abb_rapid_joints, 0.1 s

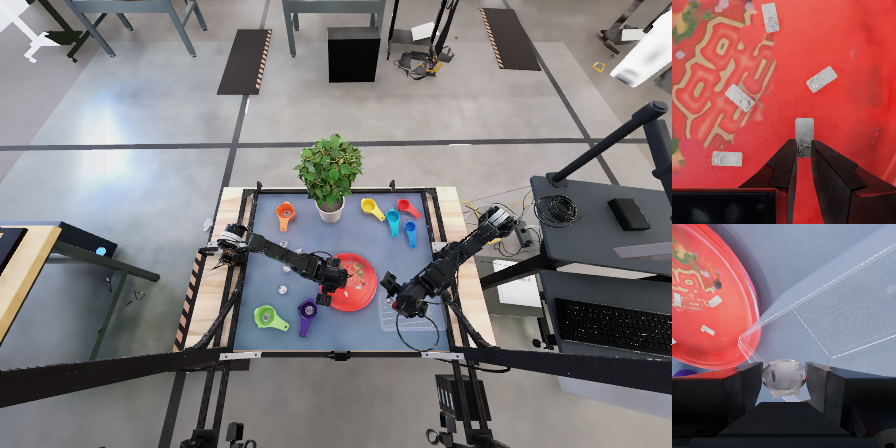R joints 38 82 56 -40 8 -17, -183 -190 126, -13 39 -91, -60 -76 -24, 32. L joints -16 116 78 -31 -1 -2, -119 21 55, -9 -37 -92, -97 23 0, 8. Camera -301 19 1035, 43 0 -90, 0 -100 0
T_ROB_R: MoveAbsJ [38.5,82.3,56.0,-40.3,8.4,-17.4], vmax, fine, tool0;
T_ROB_R: g_MoveTo 32.2;
T_ROB_L: MoveAbsJ [-15.8,116.0,78.4,-31.2,-0.8,-2.3], vmax, fine, tool0;
T_ROB_L: g_MoveTo 7.7;

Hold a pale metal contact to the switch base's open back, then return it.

T_ROB_R: MoveAbsJ [39.9,84.3,57.6,-43.6,8.2,-21.5], vmax, fine, tool0;
T_ROB_R: g_MoveTo 0.0;
T_ROB_L: MoveAbsJ [-16.2,117.5,79.3,-33.0,-1.1,-3.0], vmax, fine, tool0;
T_ROB_L: g_MoveTo 0.0;
